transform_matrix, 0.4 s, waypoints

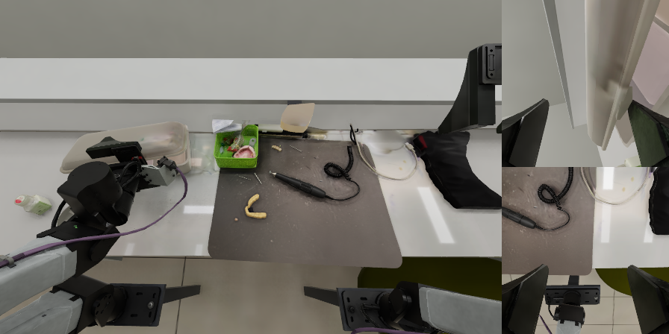R 276 -359 311, 48 -1 -88, 0 -100 1, 87. L 323 334 138, 94 20 -27, -27 -5 -96, 87. Camera 55 -5 558, 49 2 -87, 2 -100 -1
right matrix: 0.876 0.002 0.481 0.276 0.008 -1.000 -0.012 -0.359 0.481 0.014 -0.876 0.311; gripper: 0.087
left matrix: 0.202 -0.267 0.942 0.323 -0.979 -0.046 0.197 0.334 -0.009 -0.963 -0.271 0.138; gripper: 0.087

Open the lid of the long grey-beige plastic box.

right matrix: 0.876 0.002 0.482 0.276 0.008 -1.000 -0.012 -0.359 0.482 0.014 -0.876 0.311
left matrix: 0.206 -0.264 0.942 0.324 -0.979 -0.052 0.199 0.334 -0.004 -0.963 -0.269 0.141
